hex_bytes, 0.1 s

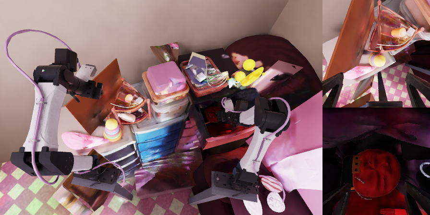R 413 924 558, -17 73 66, 97 1 25, 75. L -292 577 449, 7 88 46, 98 2 -20, 90. Camera 1092, 2 84 54, 100 -2 0

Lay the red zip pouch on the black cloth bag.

7E180182C8057F67FD2BA800800800800800800000
